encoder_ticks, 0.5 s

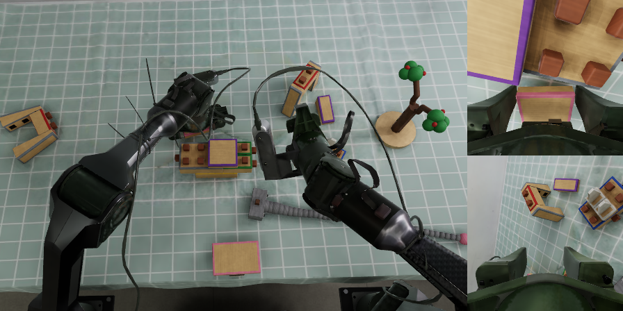R joints 43 75 -56 -41 46 -40, 315 -146 203, 72 1 -70, -68 -24 -70, 46. L joints -34 127 -102 8 63 -51, 412 63 31, 17 5 -98, -26 97 1, 77. Camera 3 -12 856, 38 -1 -93, -3 -100 0
2538,2903,1416,1577,2567,1599,46,1662,3489,883,2136,2770,1465,77

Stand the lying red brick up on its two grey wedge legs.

2694,2975,1358,1495,2623,1606,46,1659,3473,867,2130,2783,1474,78
